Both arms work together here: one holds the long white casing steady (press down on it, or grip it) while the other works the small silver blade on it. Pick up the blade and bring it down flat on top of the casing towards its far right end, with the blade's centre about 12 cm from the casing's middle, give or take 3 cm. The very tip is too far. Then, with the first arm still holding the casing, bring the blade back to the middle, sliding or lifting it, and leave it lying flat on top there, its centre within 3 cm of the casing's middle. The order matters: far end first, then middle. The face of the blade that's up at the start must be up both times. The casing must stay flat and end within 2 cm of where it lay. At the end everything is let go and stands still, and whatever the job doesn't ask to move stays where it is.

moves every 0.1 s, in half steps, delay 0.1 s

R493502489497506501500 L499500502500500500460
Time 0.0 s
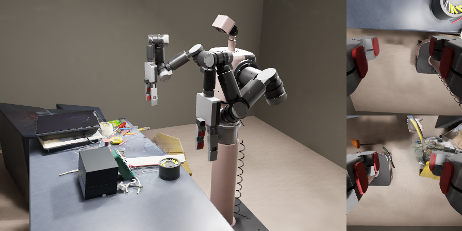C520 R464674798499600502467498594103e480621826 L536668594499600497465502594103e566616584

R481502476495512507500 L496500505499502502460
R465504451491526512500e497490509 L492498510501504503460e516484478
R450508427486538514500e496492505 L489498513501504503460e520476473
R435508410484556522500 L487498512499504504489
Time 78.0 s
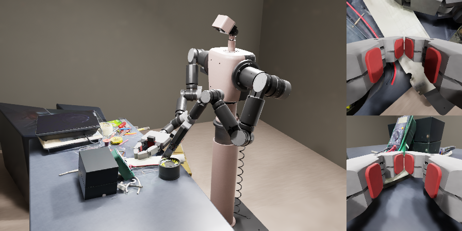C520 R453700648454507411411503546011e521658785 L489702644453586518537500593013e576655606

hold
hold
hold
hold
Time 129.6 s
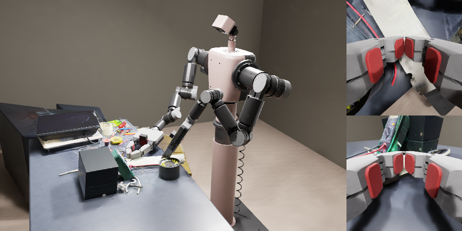C520 R444700648458513410410501543012e512654786 L489702644453586518537500593013e576657611

R497500497
R497500497
R497500497
R498498495
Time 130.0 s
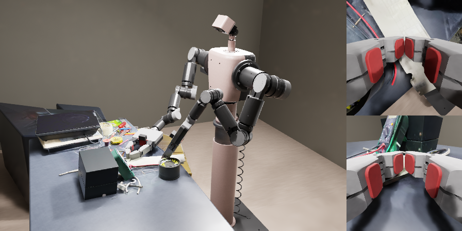C520 R443700647458513410410501543012e511652784 L489702644453586518537500593013e576657611

R498498495
R497500497
hold
R499498497
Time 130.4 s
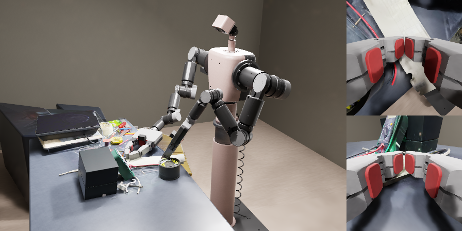C520 R442700647458513410410501543012e510650782 L489702644453586518537500593013e576657611

R497498497
R498498495
hold
R499500497
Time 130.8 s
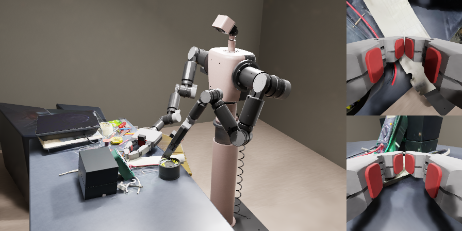C520 R442700646458513410410501543012e510649780 L489702644453586518537500593013e576657611

Re505500498
Re506504502
hold
hold
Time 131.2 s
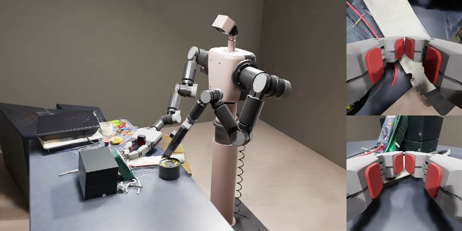C520 R442700646458514410410501543012e511648778 L489702644453586518537500593013e576657611

hold
R500500500
hold
hold
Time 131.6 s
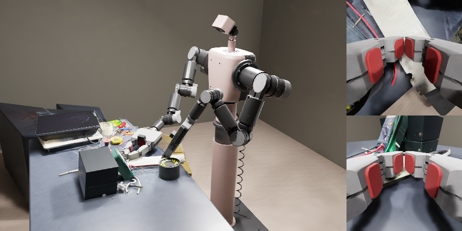C520 R442700646458514410410501543012e511648778 L489702644453586518537500593013e576657611

hold
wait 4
R502502501
R504502501
R506502500
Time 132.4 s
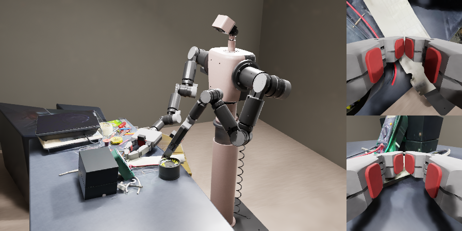C520 R442700646458513410410501543012e511648778 L489702644453586518537500593013e576657611

R510504502
R514504503
R515500501498498499500
R518504502e505514515
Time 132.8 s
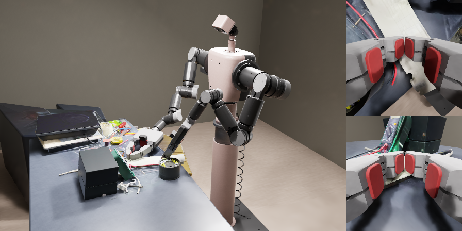C520 R445700645458513410409501542012e513652782 L489702644453586518537500593013e576657611

R520504503499498502500
R524508504
R522504504
R520498503498498499500
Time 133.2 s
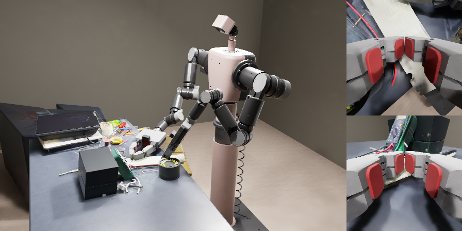C520 R449700646460512409409500541012e515655785 L489702644453586518537500593013e576657611

R522502504
R522502504499498502500
R521500501e504510512
R520502503500498500500
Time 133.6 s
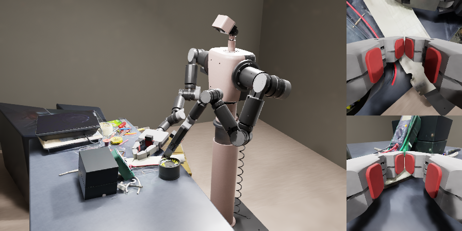C520 R453700646461511409408501540012e518659788 L489702644453586518537500593013e576657611

R523502502
R523500502497498501500
R523500502
R522502504500496500500
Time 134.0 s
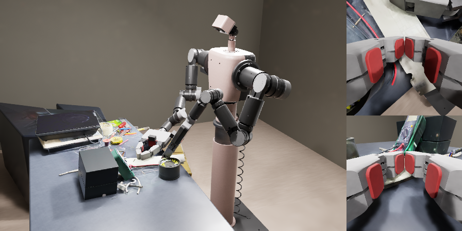C520 R458700647462510408408501538012e520661790 L489702644453586518537500593013e576657611

R518500502
R510498502
R512500502
R515502501
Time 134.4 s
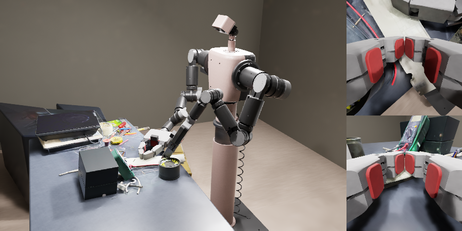C520 R461700647463510408407501537012e521663792 L489702644453586518537500593013e576657611

R515502501497498501500
R514502503
R512502502e516508504
R513500500e518508502
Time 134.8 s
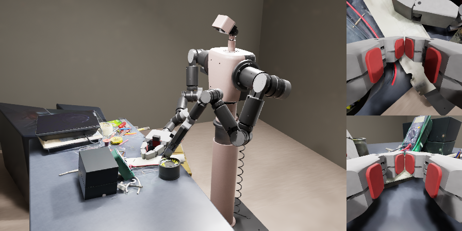C520 R464700648464509407407501536012e522663793 L489702644453586518537500593013e576657611

R510502502
R510502502
R508502501
R508502501
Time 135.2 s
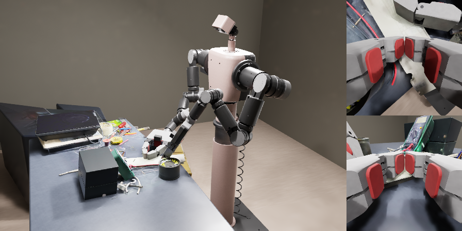C520 R466700648464509407407501536012e525665794 L489702644453586518537500593013e576657611

R508502501500498500500
R506502500
R504502501
R504500501
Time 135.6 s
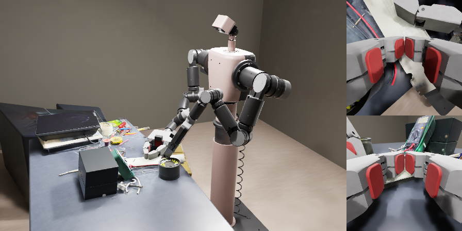C520 R468700648465509407406501535012e526665794 L489702644453586518537500593013e576657611

R506500500
R506502500
R506502502
R506500502
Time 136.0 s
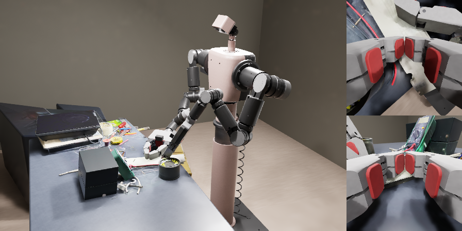C520 R468700648465509407407501536012e526665794 L489702644453586518537500593013e576657611

R504500501
R504502499500498500500
R504502499
R506502502
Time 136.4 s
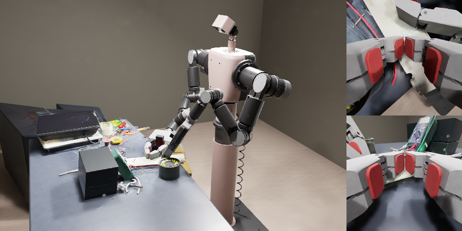C520 R469700648465508407406501535012e527666795 L489702644453586518537500593013e576657611

R504500501
R504500499
hold
hold
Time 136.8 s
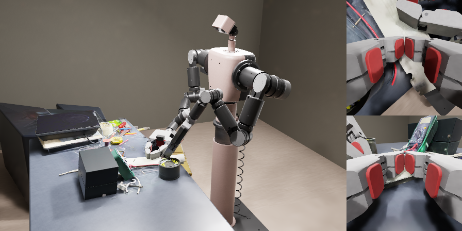C520 R470700648465509407406501535012e527666795 L489702644453586518537500593013e576657611

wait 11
R500490500
R500482500
R485480501
R470478500500502500500
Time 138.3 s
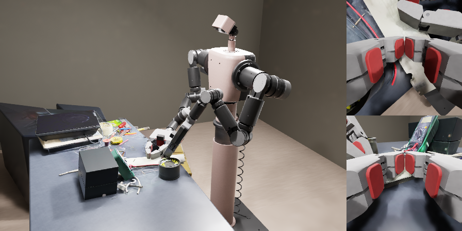C520 R470700648466510407406501534012e529666795 L489702644453586518537500593013e576657611

R454486498502504501500
R437488496502506501500
R431492496504506501500
R427496497504506501500
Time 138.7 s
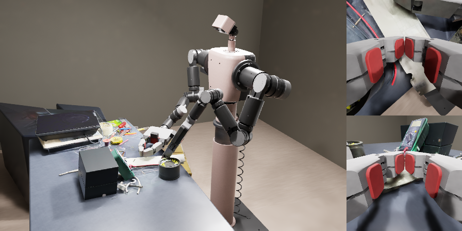C520 R459697648463511408407499537012e525664793 L489702644453586518537500593013e576657611

R439500497502506501500
R456504499
R475504499502502501500
R485508501
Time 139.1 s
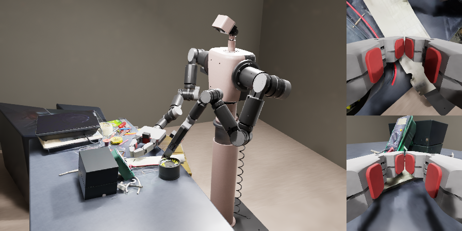C520 R447697648460513409409498541012e516658789 L489702644453586518537500593013e576657611

R494508498e478486496
R501508498e482488496
R502508501
R500508500
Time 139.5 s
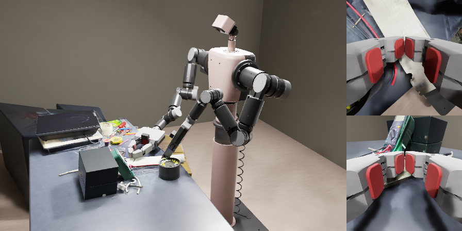C520 R447699647460513409409499541012e513656788 L489702644453586518537500593013e576657611

R500508500
R500504500
R500502500
R500504500
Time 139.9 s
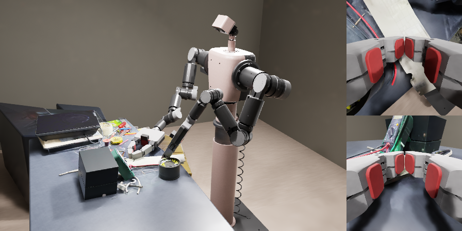C520 R446700648459513410409499541012e512655787 L489702644453586518537500593013e576657611

hold
hold
hold
hold
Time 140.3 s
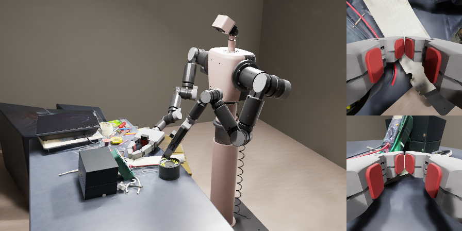C520 R446700648459512410409499541012e512655786 L489702644453586518537500593013e576657611

R503502499
R504502499
R506502500
R510504502
R512504502
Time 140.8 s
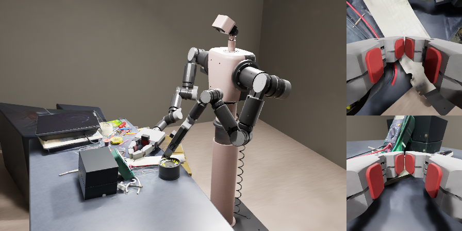C520 R448700647459512409409498541012e513656787 L489702644453586518537500593013e576657611

R515504501500498500500
R515502501
R514502503
R510502502
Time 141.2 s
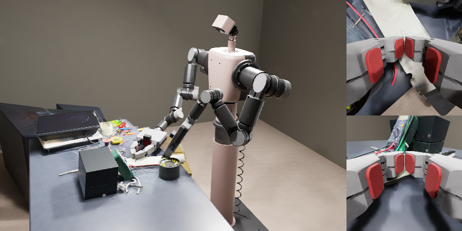C520 R450700647460512409408498540012e514657788 L489702644453586518537500593013e576657611

R508500501498500499500
R510502502
R512502502
R510502502500498500500
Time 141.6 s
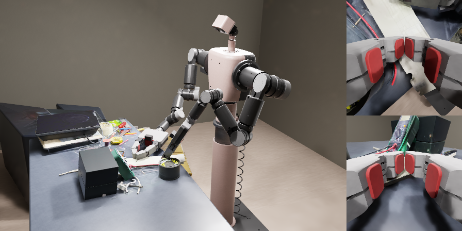C520 R453700647460511409408498540012e516659789 L489702644453586518537500593013e576657611

R508502501
R508502501e515508499
R508500501e517508500
hold
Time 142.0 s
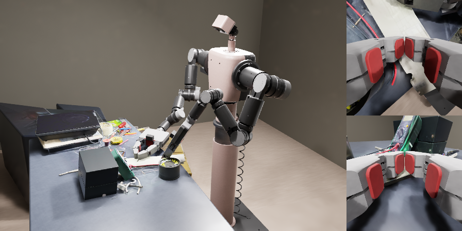C520 R454700648461511409408498539012e518660790 L489702644453586518537500593013e576657611

R504500501
R504502499
R504502499
R506500500
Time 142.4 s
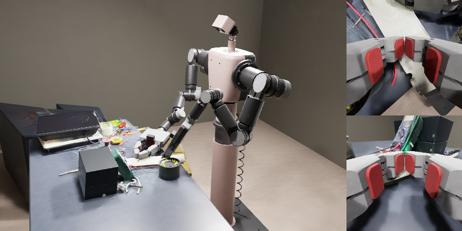C520 R455700648461511409408498539012e519661791 L489702644453586518537500593013e576657611

R506500500499498502500
R506502502
R504502501
R504502501
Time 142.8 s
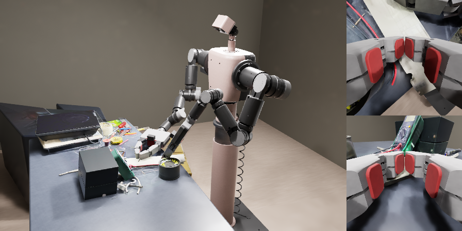C520 R456700648461511408408498539012e519661791 L489702644453586518537500593013e576657611

R504502501
R506502500
R506500500
hold
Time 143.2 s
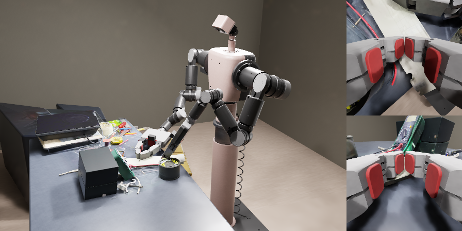C520 R457700648462511408408497538012e520661791 L489702644453586518537500593013e576657611

R502502501
R504502501
hold
hold
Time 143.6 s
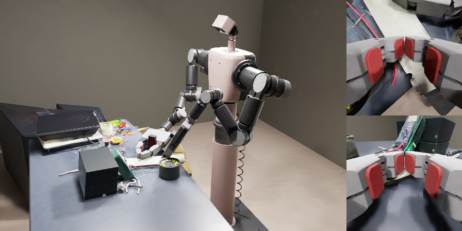C520 R457700648462511408408498538012e520662792 L489702644453586518537500593013e576657611

hold
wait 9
R502500501499500497500
R504500501
R508502501497500497500
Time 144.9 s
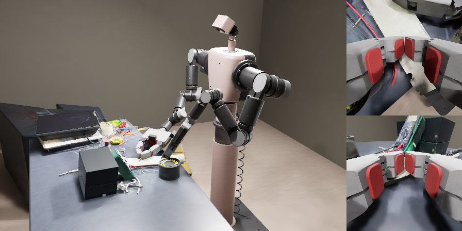C520 R457700648462511408408498538012e521662792 L489702644453586518537500593013e576657611

R512502502498500495500
R516502502498498495500
R518500502498498495500
R520502503
